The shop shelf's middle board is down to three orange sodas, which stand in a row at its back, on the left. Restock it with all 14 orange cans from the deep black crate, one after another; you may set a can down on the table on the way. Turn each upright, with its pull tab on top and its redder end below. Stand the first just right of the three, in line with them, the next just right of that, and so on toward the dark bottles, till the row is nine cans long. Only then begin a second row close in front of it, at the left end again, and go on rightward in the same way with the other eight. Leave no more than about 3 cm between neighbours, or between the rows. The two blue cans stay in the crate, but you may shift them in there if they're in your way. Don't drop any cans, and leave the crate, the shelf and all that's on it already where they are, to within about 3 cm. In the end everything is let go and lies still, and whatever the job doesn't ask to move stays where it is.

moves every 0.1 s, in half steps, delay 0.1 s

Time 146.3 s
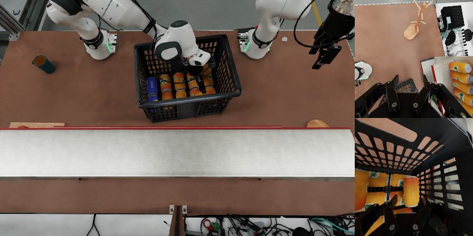C571 R532715363536586464512458410078e406611415 L620638348507597476475479406077e642591480

hold
R504514492502500500505
R508528484502498500505
R512538480504496500505
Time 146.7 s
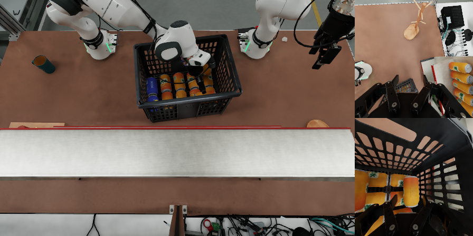C571 R532716363536586464511458410080e407612415 L620638348507597476475479406077e642591480

R514542478504494500500
R514540482502494500500
R514534482502492500500
R512528484500492500500
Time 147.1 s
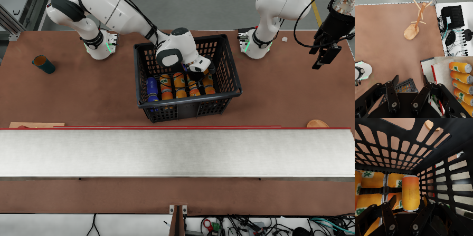C571 R533722360537587466511460409083e408616412 L620638348507597476475479406077e642591480

R512524486500492502500
R510522488498494502500
R510522488498494502500
R510524488498494502500
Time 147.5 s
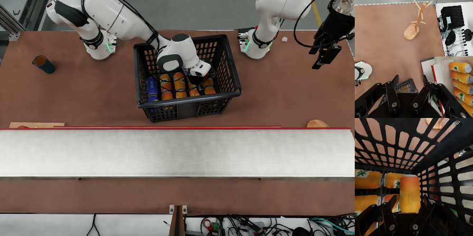C571 R534726358537587467512460409083e410619409 L620638348507597476475479406077e642591480

R510524488
R508524488
R508524488
R506516492
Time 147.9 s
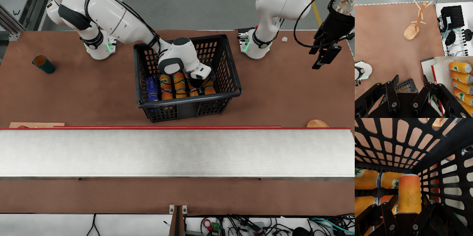C571 R535730356537587467513460409083e411622408 L620638348507597476475479406077e642591480

R506508494
R506500496
R504496498
R502494498
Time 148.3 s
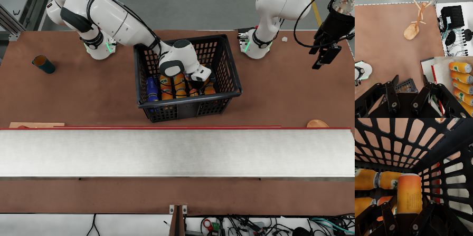C571 R536732356537587467513461409083e412624407 L620638348507597476475479406077e642591480

R502496498
R500498498498496500460
R500498500500498500460
R498500500500498500460
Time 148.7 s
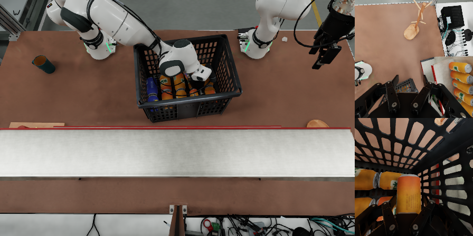C571 R536732355537587467514460409074e412624407 L620638348507597476475479406077e642591480

R498500500500500500460
R498500502500500500460
R498500502500500500460
hold
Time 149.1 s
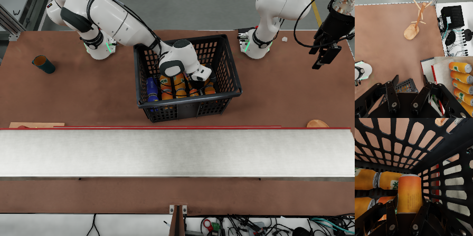C571 R536732355538587467514459410067e412623408 L620638348507597476475479406077e642591480

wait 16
R496486508
R494470514
R492446524
R490424534
R488386544
R483358550
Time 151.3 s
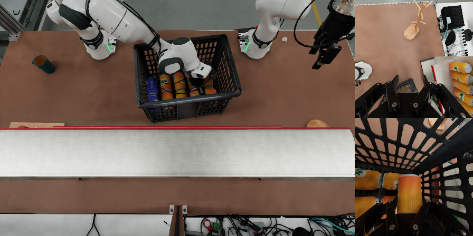C571 R536728358538587468515460410067e411620410 L620638348507597476475479406077e642591480

R464330538488496504490
R446314525476490508490
R424308499460484510490
R408308483450482513490
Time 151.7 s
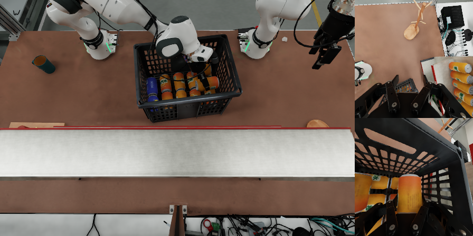C571 R535706364539584464518454413067e405608418 L620639348507597476475479406077e642591480

R394316461440478515490
R385322445432476517490
R377336425430472521490
R375348413428472523490
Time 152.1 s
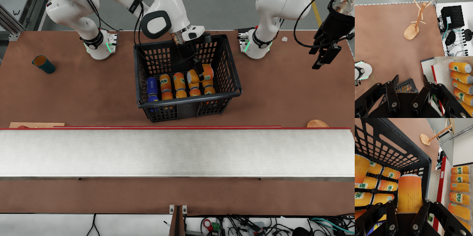C571 R522681359539574445530433432067e393595433 L620639348507597476475479406077e642591480

R371366397430472527490
R371380389432472531490
R369396383436472539490
R371408379440472545490
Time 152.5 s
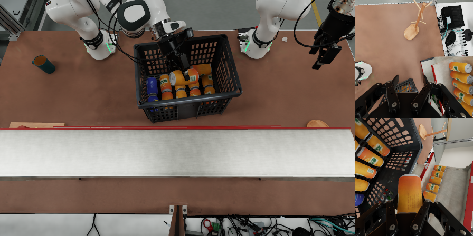C571 R503664343539557428548421463067e384590444 L620638348507597476475479406077e642591480

R371422377443472551490
R373430375445474557490
R373442371447474563490
R377446369449474567490
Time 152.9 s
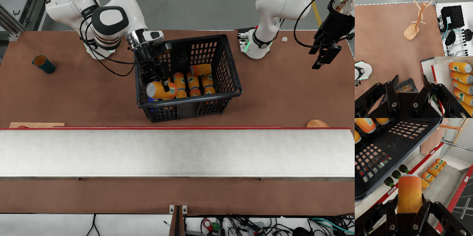C571 R481657325536546419572431492067e379588446 L620638348507597476475479406077e642591480

R384450361451474569490
R390452353453474571490
R404462341459474570490
R418476331463474570490
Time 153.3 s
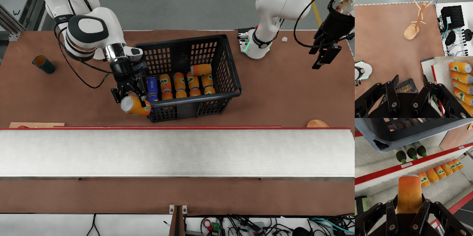C571 R458654307530539413591462514067e376589443 L620638348507597476475479406077e642591480

R450492325471476560490
R476502320475480552490
R520510332482484532490
R550516345488488518490
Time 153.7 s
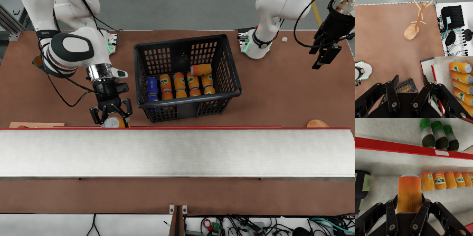C571 R445656284525537410597497526067e377593428 L620638348507597476475479406077e642591480

R567514369492490506490
R569510387492492502490
R561504405492494498490
R553498415492496498490
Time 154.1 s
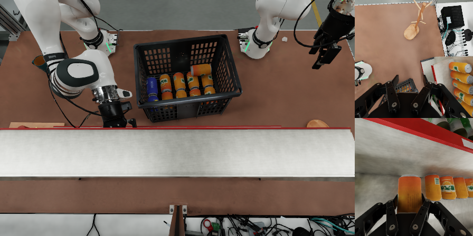C571 R451663271527537411596501529067e379600414 L620638348507597476475479406077e642591480

R543494424492498498490
R537492428492500498490
R527484440492500498490
R519478452492500498490
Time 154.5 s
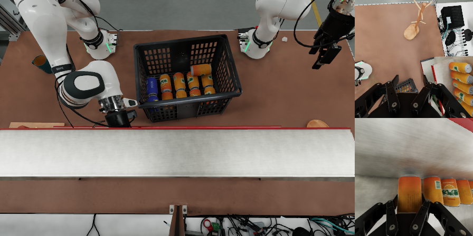C571 R456667265528537411595500530067e381606407 L620638348507597476475479406077e642591480

R514472460492500498490
R510468466494500500490
R510468470494500500490
R510470472494500500490
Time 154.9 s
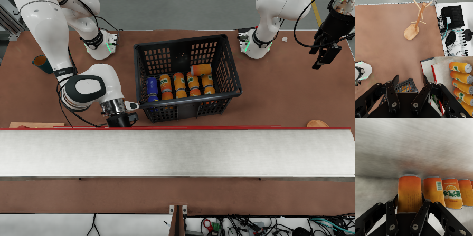C571 R456667263528537411595501530067e382608405 L620638348507597476475479406077e642591480

R510474474494500498490
R508482480
R506488486
R502494492
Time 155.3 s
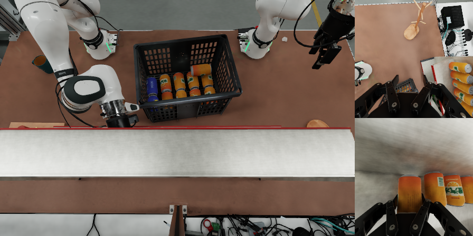C571 R457664260528534410595501530067e382609404 L620638348507597476475479406077e642591480

hold
hold
R498500504
R498500504
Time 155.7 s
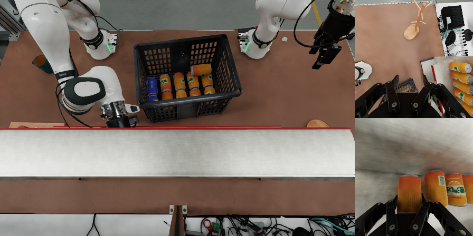C571 R458664259528534410595501530067e383610403 L620638348507597476475479406077e642591480

R498500504
R498500504
R498500504
R498500504
R498500504
R498500504
R500512506
R500526506504502498490
R500532506
R500534504
R500528502
R500522500
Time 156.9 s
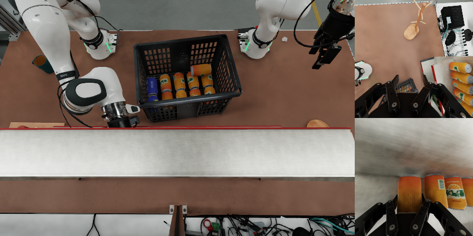C571 R458667259528535411595501530067e383610403 L620638348507597476475479406077e642591480

R500514500
R500508500
R498504500
R498504500
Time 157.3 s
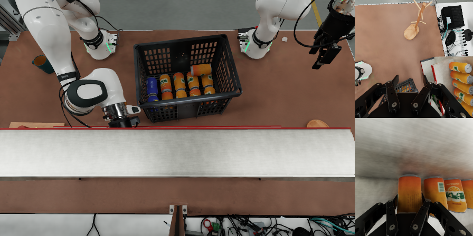C571 R458669260528536411595500530067e383611402 L620638348507597476475479406077e642591480

R498504498
R498504498
R498504498498502498514
R498504498498502500514
R496504500498500500514
